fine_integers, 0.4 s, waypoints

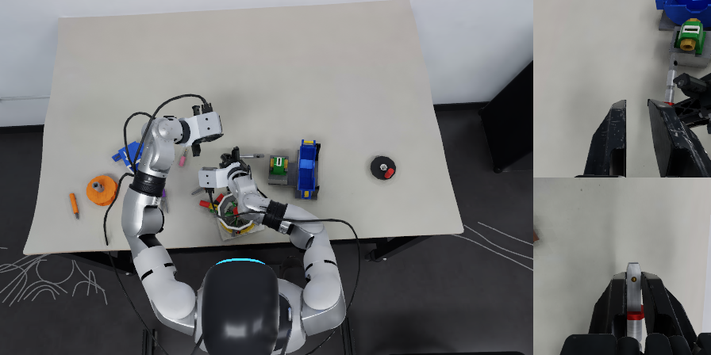R 394 75 85, 70 34 -63, 67 2 75, 10. L 409 76 218, 37 -61 -71, -93 -18 -33, 15. Camera -10 -36 1051, 34 0 -94, -1 -100 -1
39392,7457,8455,16459,19595,11184,990,40868,7649,21799,19874,-18609,10883,1526

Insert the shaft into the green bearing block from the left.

38947,6606,7523,17914,18802,10566,0,40937,7777,21896,19912,-18642,10914,1630
